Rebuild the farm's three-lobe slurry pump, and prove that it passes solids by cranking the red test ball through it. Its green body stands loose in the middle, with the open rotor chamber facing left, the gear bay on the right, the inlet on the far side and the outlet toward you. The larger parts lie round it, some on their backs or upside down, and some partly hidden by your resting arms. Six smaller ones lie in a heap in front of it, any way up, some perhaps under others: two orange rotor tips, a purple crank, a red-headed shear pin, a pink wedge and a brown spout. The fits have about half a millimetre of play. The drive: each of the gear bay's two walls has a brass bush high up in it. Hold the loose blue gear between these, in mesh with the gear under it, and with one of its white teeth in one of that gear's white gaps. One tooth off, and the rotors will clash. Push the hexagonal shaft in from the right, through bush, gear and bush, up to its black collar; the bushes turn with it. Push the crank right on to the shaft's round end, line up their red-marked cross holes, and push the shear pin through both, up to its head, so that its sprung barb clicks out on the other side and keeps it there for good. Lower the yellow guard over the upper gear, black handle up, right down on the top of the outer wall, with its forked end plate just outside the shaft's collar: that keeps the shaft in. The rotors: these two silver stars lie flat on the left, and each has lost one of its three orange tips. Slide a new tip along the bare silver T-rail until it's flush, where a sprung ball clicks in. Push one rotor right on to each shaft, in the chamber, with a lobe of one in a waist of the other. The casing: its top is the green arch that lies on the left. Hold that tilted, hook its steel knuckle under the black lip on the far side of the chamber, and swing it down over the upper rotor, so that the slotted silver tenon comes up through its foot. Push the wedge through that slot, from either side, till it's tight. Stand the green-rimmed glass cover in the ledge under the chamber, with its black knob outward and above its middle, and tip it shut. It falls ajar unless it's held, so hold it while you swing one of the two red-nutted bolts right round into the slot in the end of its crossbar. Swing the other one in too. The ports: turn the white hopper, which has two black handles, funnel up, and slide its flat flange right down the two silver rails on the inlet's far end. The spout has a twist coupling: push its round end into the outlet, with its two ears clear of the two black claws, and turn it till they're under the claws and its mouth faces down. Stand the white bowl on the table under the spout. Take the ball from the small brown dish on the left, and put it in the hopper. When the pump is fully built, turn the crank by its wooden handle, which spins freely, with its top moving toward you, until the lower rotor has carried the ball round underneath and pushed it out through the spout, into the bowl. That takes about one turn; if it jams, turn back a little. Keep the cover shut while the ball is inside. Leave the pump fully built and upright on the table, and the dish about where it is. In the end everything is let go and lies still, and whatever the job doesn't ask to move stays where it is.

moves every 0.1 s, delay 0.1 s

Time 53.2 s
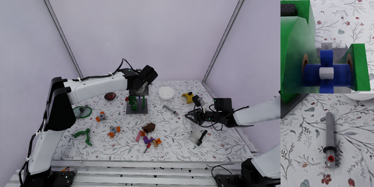C542 R569635348434553553572526564044 L495606370500574568600499501010

L500495506503499501492
L500496507504499501492
L500496508505498501492
L500496508504498501492
L500497507504498501491
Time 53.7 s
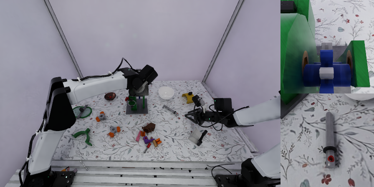C542 R569635348434553553572526564044 L495606369500575566600499501010

L500497507504498501491
L500497507504499500491
L500497507504499500491
L500497507504499499491
L501497505504499499491
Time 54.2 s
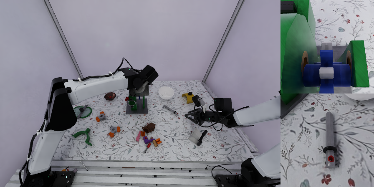C542 R569635348434553553572526564044 L495606369499574567600500501010

L502497504503500499491
L502497503
L501497503
L501497502
L502497501
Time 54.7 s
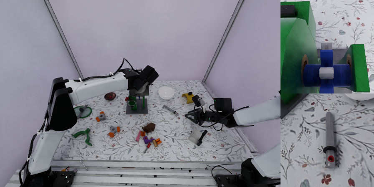C542 R569635348434553553572526564044 L495606370499573568600501501010

L502497500
L502497500
L502497500
L502497500
L502497500
L502497500
L502497500
L501497503500500499491
L501497506500499500491
L500497509500499501491
L500497509
L500498507500501501491
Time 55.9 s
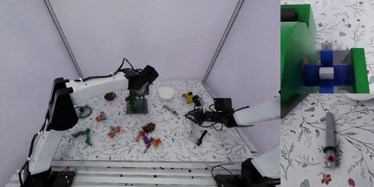C542 R569635348434553553572526564044 L495606372498572569600501502010

L500499502500502500491
L500499501500502499491
L500499500500501497491
L500497497498501497491
L501497496497500498491
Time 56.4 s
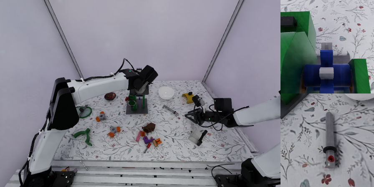C542 R569635348434553553572526564044 L495606373499571571600501501010

L501497496497500499491
L500497497497500499491
L500497497497499499491
L500497497
L501498498
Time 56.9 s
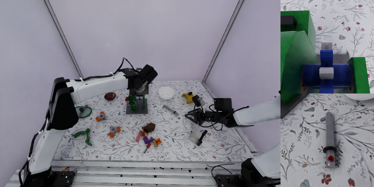C542 R569635348434553553572526564044 L495606373499572569600500501010

L500502500
L500505500
L500506501
L500505501
L500503501
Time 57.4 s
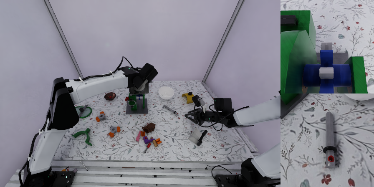C542 R569635348434553553572526564044 L495606372499573568600500502010

hold
L499498501
L499498501
L499498501
L500498498
L500498495501500501491
L500498493
L500498492501499502491
L499498492501501502491
L499498492501502501491
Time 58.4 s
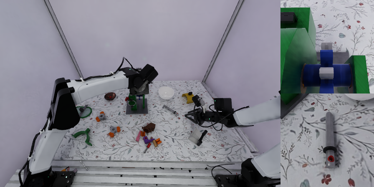C542 R569635348434553553572526564044 L495606372498573568600500502010

L499499493500503500491
L499499493500503498491
L499499493499502499491
L499498493499501500491
L499498493
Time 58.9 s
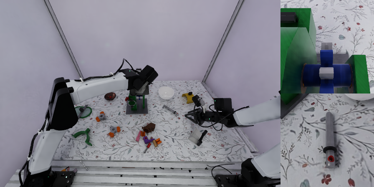C542 R569635348434553553572526564044 L495606372499571570600499503010

L499498493
L499498493
L499498493
L499498493
L499499494
L499499496
hold
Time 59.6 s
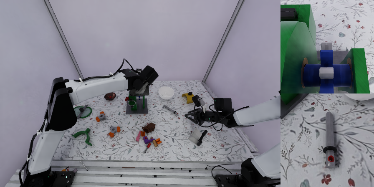C542 R569635348434553553572526564044 L495606371499572569600500502010

L499498501
L499498502
L499498502
L499498502
L499498502
L499498502
L500498502
L500498502
L500498502
R492506508 L500497503
R484512515 L501497504
R486512517 L501497503
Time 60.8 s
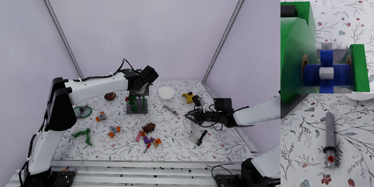C542 R568636348434553553572526564044 L495606370499573569600500501010

R484512520 L502496504
R487507522504503500500 L501495505
R487506523504503500500 L502495505
R487508520503503500500 L502496506
R490506518503503500500 L502496507
